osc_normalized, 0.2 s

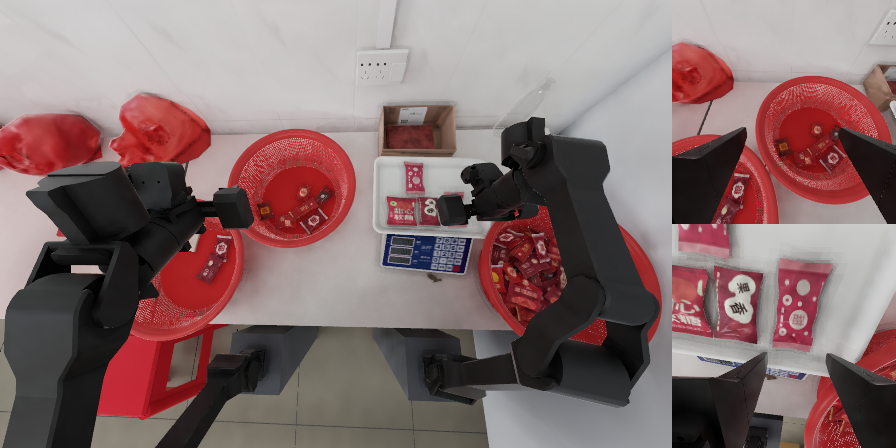R 351 -292 137, -2 2 -100, 10 -99 -2, 55. L 350 232 297, 77 1 -64, 2 -100 1, 86. Camera 183 -12 660, 28 5 -96, 2 -100 -5

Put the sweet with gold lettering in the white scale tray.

[-0.014, -0.020, 0.063, 0.026, 0.014, 0.124, -0.30, 0.000, 0.000, 0.000, 0.000, 0.000, 0.000, -1.00]
